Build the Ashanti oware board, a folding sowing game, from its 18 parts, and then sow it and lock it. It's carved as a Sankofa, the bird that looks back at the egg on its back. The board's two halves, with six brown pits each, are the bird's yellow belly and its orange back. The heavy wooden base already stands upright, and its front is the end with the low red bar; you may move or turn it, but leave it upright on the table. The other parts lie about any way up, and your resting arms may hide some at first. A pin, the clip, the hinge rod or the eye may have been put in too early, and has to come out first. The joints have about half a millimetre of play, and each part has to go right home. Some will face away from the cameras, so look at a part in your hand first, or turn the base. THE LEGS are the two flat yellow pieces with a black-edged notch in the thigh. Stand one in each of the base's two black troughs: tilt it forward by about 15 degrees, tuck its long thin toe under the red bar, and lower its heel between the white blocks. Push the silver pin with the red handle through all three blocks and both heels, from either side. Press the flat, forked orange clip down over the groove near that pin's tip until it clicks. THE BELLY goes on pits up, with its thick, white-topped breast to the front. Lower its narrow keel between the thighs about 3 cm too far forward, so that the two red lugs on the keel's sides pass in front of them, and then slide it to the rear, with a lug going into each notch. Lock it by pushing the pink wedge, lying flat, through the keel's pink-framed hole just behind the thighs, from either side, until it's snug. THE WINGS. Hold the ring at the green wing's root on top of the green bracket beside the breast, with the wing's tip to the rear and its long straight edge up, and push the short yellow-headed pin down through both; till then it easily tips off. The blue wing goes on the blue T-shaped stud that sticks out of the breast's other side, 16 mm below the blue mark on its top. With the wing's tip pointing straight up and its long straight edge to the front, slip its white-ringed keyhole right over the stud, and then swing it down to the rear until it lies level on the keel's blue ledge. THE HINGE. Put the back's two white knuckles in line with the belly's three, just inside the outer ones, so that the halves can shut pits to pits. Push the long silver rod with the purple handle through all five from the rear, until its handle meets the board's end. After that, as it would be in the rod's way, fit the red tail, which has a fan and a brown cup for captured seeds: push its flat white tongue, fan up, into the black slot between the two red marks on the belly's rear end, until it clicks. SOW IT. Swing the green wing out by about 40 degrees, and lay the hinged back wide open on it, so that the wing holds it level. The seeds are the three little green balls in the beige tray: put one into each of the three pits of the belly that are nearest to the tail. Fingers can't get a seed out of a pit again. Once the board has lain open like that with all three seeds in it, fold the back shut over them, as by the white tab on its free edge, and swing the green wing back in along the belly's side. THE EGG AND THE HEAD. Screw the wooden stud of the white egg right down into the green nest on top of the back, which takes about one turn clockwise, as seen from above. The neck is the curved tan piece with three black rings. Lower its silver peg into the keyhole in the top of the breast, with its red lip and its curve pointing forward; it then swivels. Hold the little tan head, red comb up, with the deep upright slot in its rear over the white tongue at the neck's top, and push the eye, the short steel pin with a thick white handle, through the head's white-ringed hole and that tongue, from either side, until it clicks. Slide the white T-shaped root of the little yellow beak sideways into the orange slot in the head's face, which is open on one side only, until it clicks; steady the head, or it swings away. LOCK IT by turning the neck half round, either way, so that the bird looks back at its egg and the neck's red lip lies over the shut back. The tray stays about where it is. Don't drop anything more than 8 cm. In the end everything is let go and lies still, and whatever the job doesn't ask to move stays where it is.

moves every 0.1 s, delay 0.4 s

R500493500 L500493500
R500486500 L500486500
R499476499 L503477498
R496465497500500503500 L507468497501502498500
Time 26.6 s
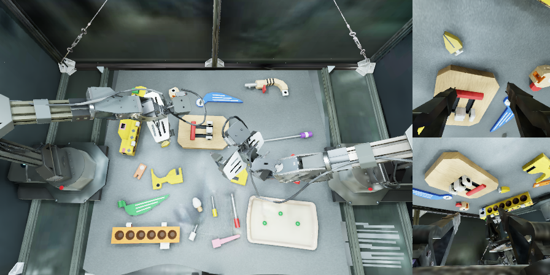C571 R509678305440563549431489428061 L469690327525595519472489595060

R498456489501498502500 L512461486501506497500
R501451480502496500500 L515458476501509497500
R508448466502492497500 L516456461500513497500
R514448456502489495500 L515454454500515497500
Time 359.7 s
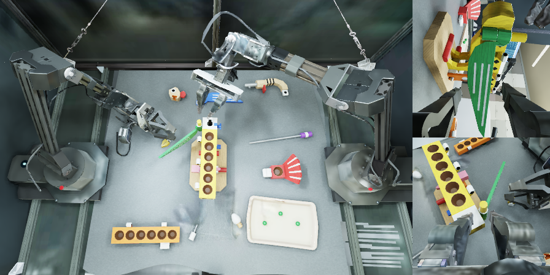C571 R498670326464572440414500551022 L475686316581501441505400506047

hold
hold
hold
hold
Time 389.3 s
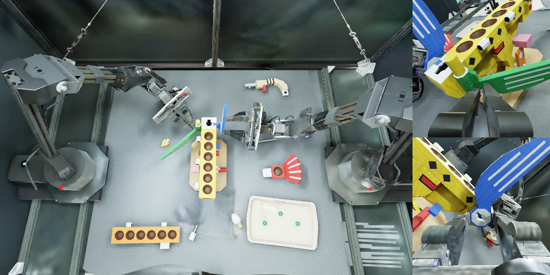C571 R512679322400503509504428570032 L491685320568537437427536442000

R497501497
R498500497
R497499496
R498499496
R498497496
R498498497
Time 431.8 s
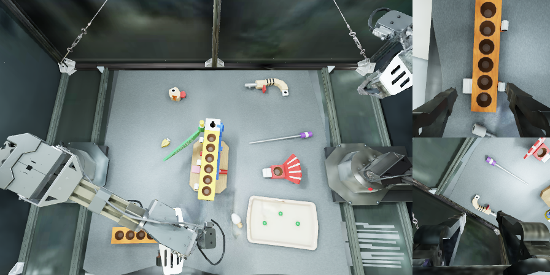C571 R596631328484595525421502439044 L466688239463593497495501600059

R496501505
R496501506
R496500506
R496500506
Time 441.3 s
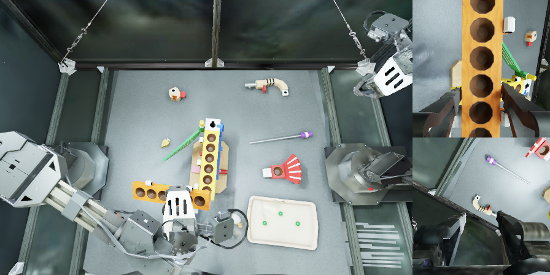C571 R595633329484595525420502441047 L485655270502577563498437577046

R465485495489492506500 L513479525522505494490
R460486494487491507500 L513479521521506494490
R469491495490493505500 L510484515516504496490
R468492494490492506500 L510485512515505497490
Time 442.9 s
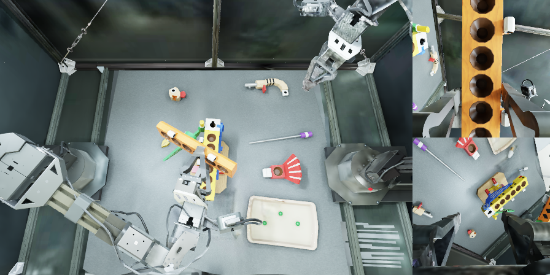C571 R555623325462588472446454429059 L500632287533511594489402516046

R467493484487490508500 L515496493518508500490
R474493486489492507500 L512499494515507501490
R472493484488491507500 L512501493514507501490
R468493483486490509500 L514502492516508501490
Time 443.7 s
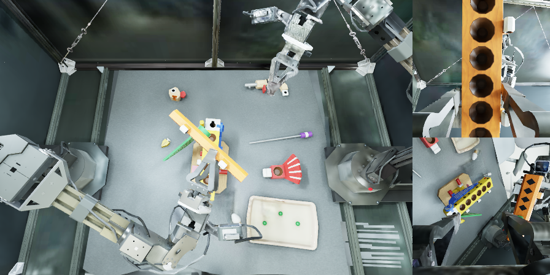C571 R533624319460570441466428439059 L507625284548481586487402486046

R478493482489493508500 L510512500509504502490
R476493482488493509500 L510515501509504502490
R482493484491494507500 L509514501507503502490
R484492483493494507500 L507514503505502502490
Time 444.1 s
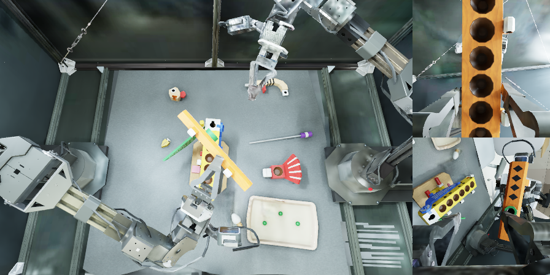C571 R523625315461558428474418449059 L509625282553472580485404477046

R485491483493495508500 L506515504504501502490
R487492485493496507500 L505515504503501501490
R490492484495496506500 L504512504503500501490
R492491485496497506500 L503509504503500502490
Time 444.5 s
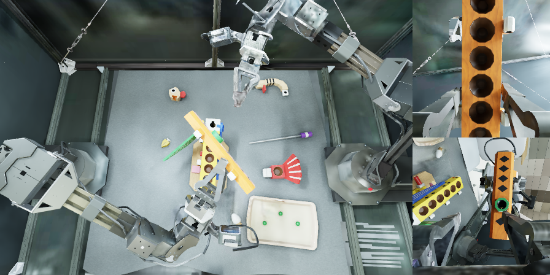C571 R516626311463547420480412458059 L511628282557468576485405472046

R493491486497497506500 L502507503503500502490
R495491488497497506500 L502507503
R498490489498497505500 L502507502
R499490489499498505500 L502507502
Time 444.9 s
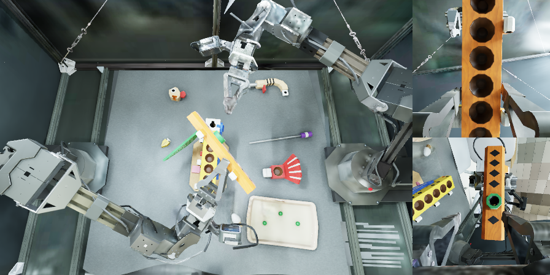C571 R511628308464539415484408464059 L512630282557468575485406471046

R499490488500498505500 L502504503
R499491488500499504500 L501503501
R501491488499498504500 L501502500
R502491491499498504500
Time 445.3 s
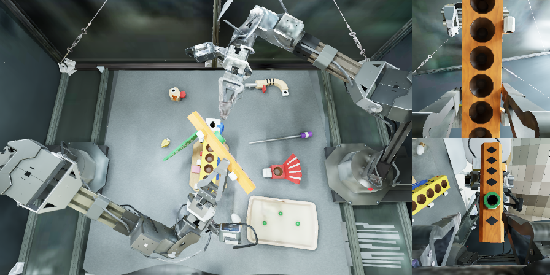C571 R509628305465536414486407467059 L513631283558467575486406470046

R503491493499499503500
R504490494500499503500
R504490494500499503500
R504490494500499503500
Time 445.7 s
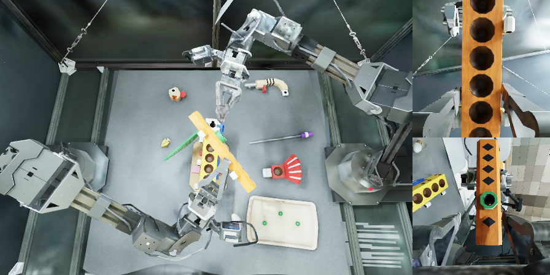C571 R508629304465536414487407467059 L513631283558467575486406469046

R504490494500499503500
R503491496501499503500
R502494498
R501497498
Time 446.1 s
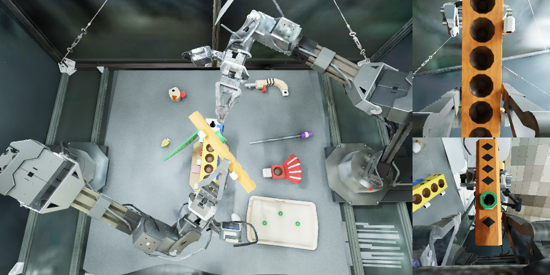C571 R508629303465535413487406468059 L513631283558467575486406469046

R501498500
hold
hold
hold
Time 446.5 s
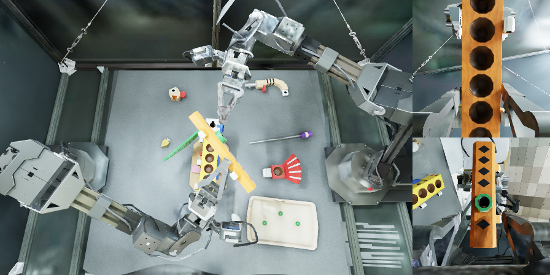C571 R509627302464535413489406467059 L513631283558467574486406469046

hold
R498502495
R497504489
R495506484
R494507482500501500500
R496506488
R496505491
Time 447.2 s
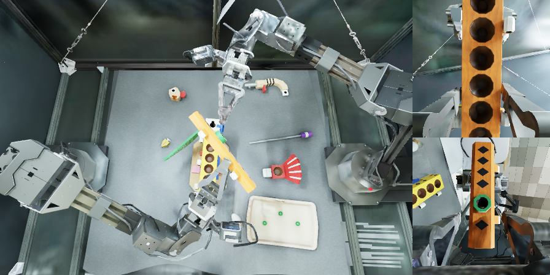C571 R508627301464535413489406467059 L513631283558467574486406469046

R496506493
R497505494
R498504493
R497504494
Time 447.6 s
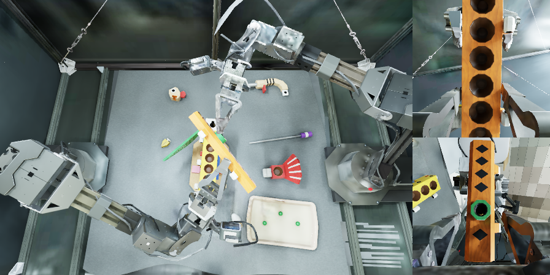C571 R507628296464534413490406467059 L513631283558467575486406469046

R497505494
R497504494
R497505494
R497504495
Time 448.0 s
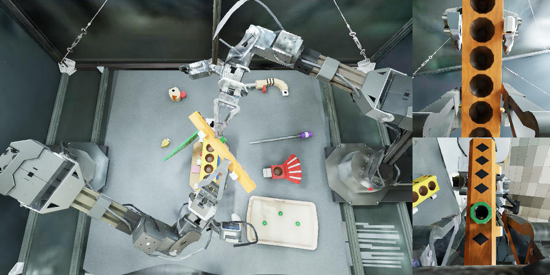C571 R506629294463534414490406467059 L513631283558467575486406469046

R498503497
R499502498
hold
hold
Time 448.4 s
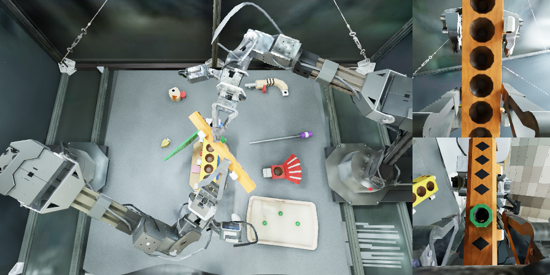C571 R505630292464534413490406467059 L513631283558467575486406469046

R500502500
R500502500
hold
hold
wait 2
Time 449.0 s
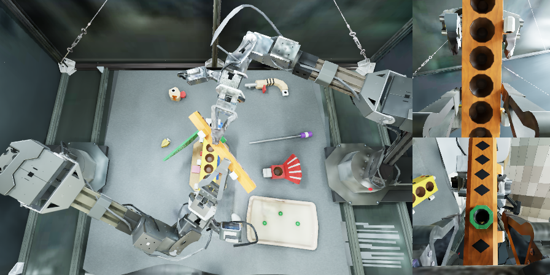C571 R505630292463534414489406467059 L513631283558467575486406469046

hold
R500501500500500501460
R500501500500500501460
R500500500500500500460
R500500500500500500460
R500500500500500500460
R500500500500500500460
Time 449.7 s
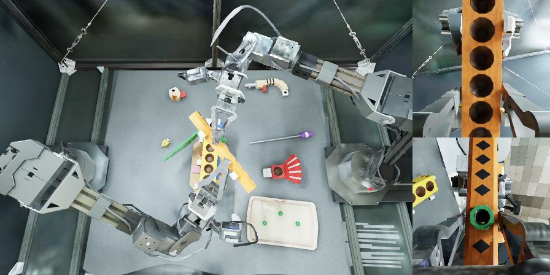C571 R505630291463534414490406467046 L513632283558467575486406469046

hold
hold
hold
hold
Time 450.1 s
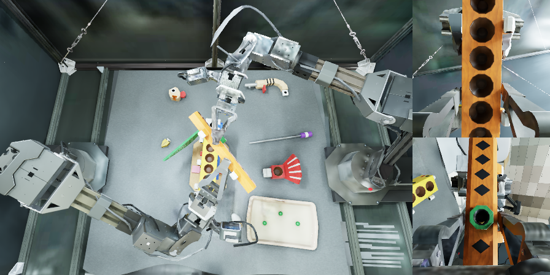C571 R505630291463534414490406467046 L513632283558467575486406469046

hold
L499500500500500500514
L499500500500500500511
L499499500500500500509
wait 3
L496502496
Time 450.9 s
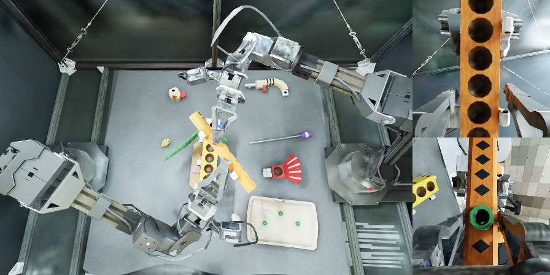C571 R505631291463535414490406467046 L513631283558467574486406469056

L493505492
L490506487
L489506484
L490507484
L493506489
L495506491
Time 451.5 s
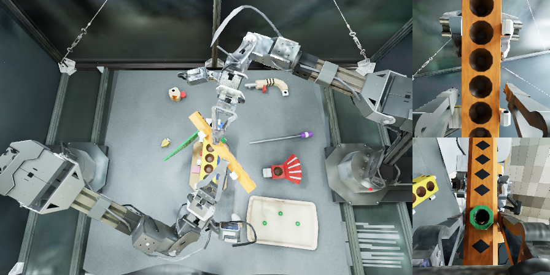C571 R505631291463535414490406467046 L511632282557467575487406468056

L496507492
L496508491
L495508490
L495508490
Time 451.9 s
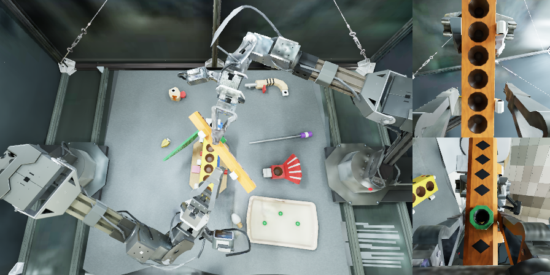C571 R505631291463534414490406467046 L508633278557466575486406468056

L496508491
L498507494
L500506496
L500505496
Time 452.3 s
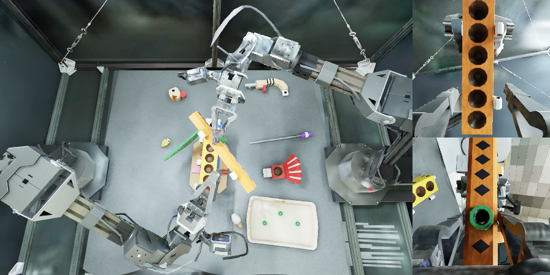C571 R505631291463534414490406467046 L506633276557466575486406469056

L501506497
L501506497
L500504497
L500502498
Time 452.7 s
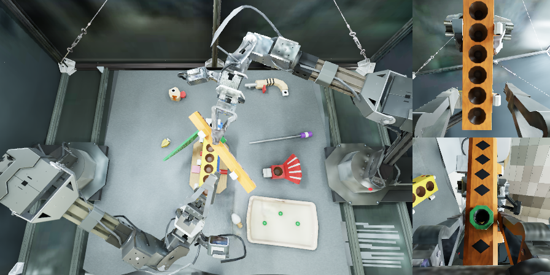C571 R505631291463534414490406467046 L506634275557466575486406469056

hold
hold
hold
hold
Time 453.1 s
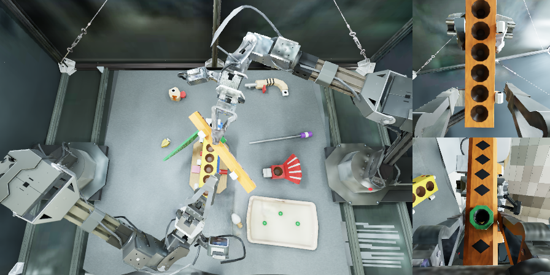C571 R505631291463534414490406467046 L506635275558467575486406469056

R500496500500500498490 L495498497498499500500
R499492500500501496490 L489495493497498500500
R499493499502501492490 L482491494493496501500
R499496499503501489490 L478485496490495502500
R498502499503502486490 L474482502485493503500
R497508500504503483490 L472482505482493504500
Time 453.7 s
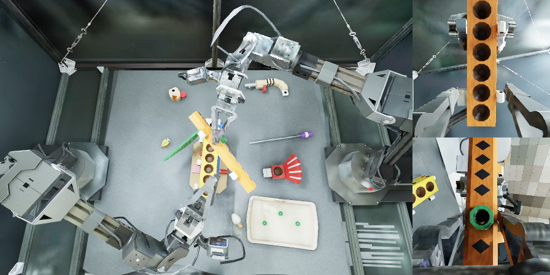C571 R505630291463535414487406468046 L505636274557468576487406470056

R497512501504505481490 L470486506480493505500
R497514501505506480490 L469488506479494506500
R497516502506507480490 L469491505479495507500
R497517502506507480490 L470493503478496508500
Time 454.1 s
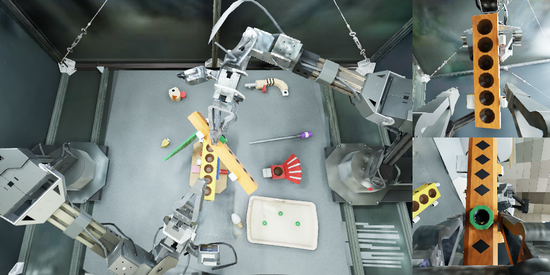C571 R505629290467543416471411466046 L496634273553482583495402482056

R497519504506508481490 L471496500478498509500
R497519504506508481490 L472497499478499509500
R497519505507509481490 L473498496478501509500
R497520505507510481490 L473499495478502509500
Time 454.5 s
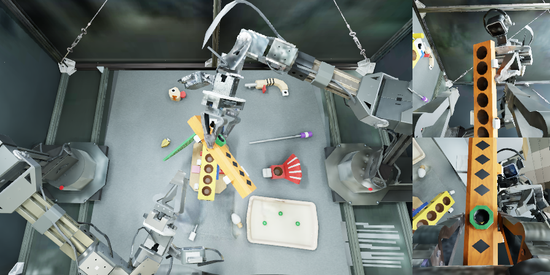C571 R505634290474556421444425465046 L484633275546511588506401509056

R497520505508510482490 L474499492479503509500
R497520506508511483490 L474500490479504510500
R497520507508512483490 L474499488479505510500
R497521508508512483490 L474499487479506509500
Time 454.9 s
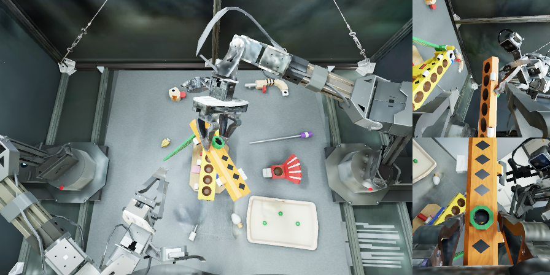C571 R504639291479565427427440468046 L475634274543534584517406530056

R497521509509513483490 L474499485479507509500
R497521509509513484490 L474498484479508509500
R497522509510514484490 L474497483479509509500
R498522510510514485490 L474497482480510508500
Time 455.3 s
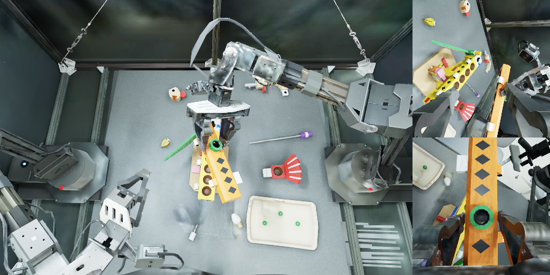C571 R504645292484574435412459475046 L465635271539558571529419551056

R498522510510514486490 L473496480480511508500
R497522510509513488490 L472495480480512508500
R497521510509512490490 L471495480480512508500
R498521510509511491490 L471494480481513508500
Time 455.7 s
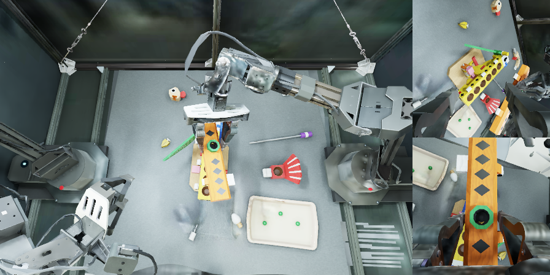C571 R504653294491584446402482489046 L454636266536580549544439566056

R499523509508510491490 L470494480481513507500
R501525508507509492490 L469494480482514507500
R501525507505506494490 L468494481482514507500
R501524505503503496490 L467495481483515507500
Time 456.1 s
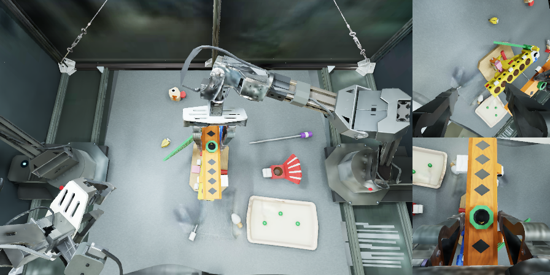C571 R503658296493588454400492500046 L444634261533590527556458571056

R501521505502502497490 L469496483484514506500
R501518505502502498490 L473497485486512505500
R501514504502501498490 L482498489490509504500
R501510504 L486500490493508503500
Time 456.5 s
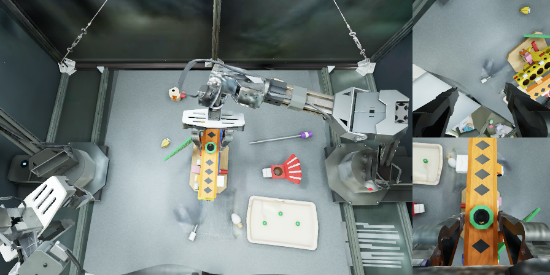C571 R503664297495591458400498506046 L433632255528596502569479569056

R501506503 L488501490493507502500
R501506504 L489501491494507502500
R501506503 L491502491495506502500
R501506504 L494504492497505501500
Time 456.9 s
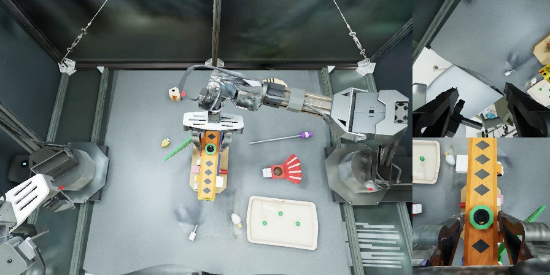C571 R503667297495591458400498508046 L425631252522596486576491564056

R500505503 L495506493497505501500
R500504502 L496506494497504501500
R500502501 L496507494497504501500
L497506494498504501500
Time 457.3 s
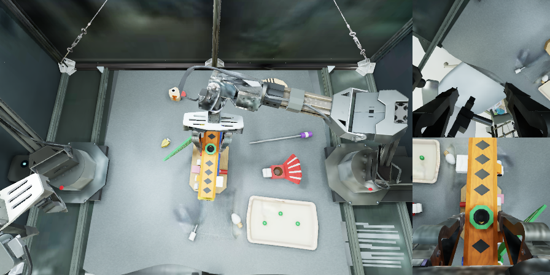C571 R503668297496591459400499508046 L421631251520596479579497561056

L498504494499503501500
L501502494
L502502495
L501502495
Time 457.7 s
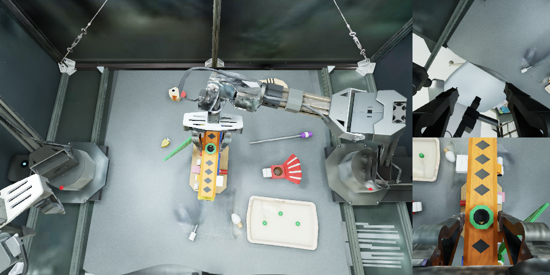C571 R503669298496591460400499508046 L419633251518595476581499559056

L501502495
L501501496
L501501497
L501501498
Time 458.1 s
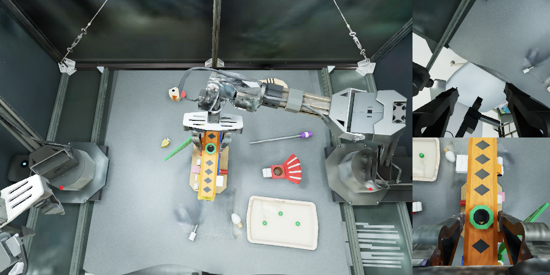C571 R503669298496591460400499508046 L419633250518595475581500558056

hold
hold
hold
hold
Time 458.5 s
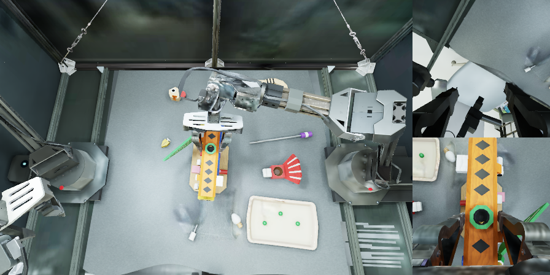C571 R503669298496591460400499508046 L419634249517595475582500557056

R500499499
R500499499499501500490
hold
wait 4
R499502501
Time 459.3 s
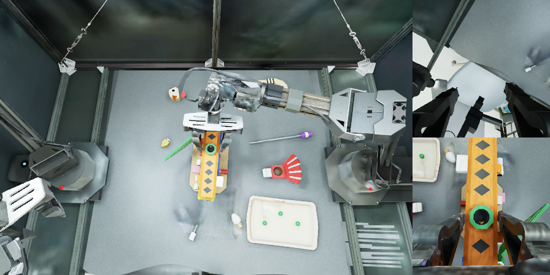C571 R503669297497591459400500508046 L419634249517595475582500557056

R499506500
R499507500
R499507499
R500505496
R499503493
R499502493
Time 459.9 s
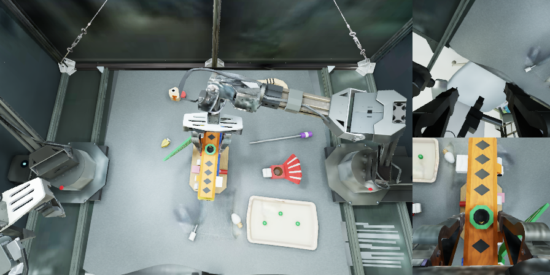C571 R503670297496591459400499509046 L419634249517595475582500557056

R499502494
R500503497498500501490
R500503498497500501490
R500504499497499501490
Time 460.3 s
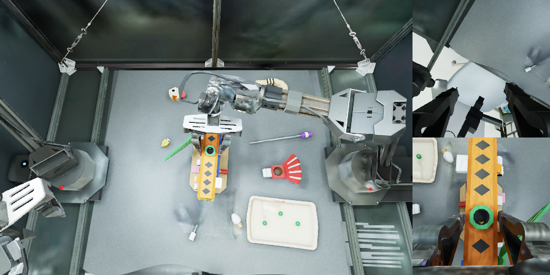C571 R503672296496591459400500509046 L419634249517595475582500557056

R500503499497499501490
R500504499497499501490
R500505499497499500490
R500506499496499500490
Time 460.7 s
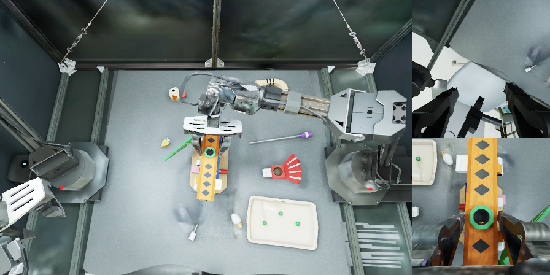C571 R503673296495590456400499510046 L419634249517595475582500557056

R500506499496499500490
R501506499496499500490
R500506499496499500490
R500506499
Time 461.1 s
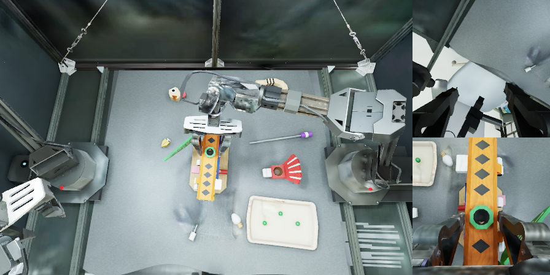C571 R503673296495589454401499510046 L419634249517595475582500557056

R500504499
R500503499
R500503499
R500503499
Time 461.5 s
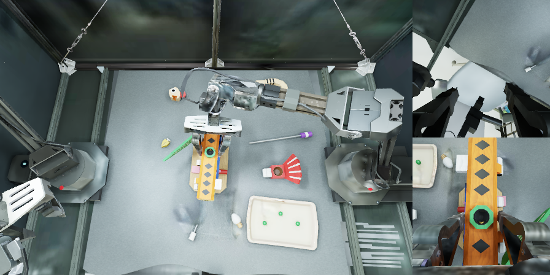C571 R503674296494587451401499510046 L419634249517595475582500557056

R500503499
R500502499
hold
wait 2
R501501498
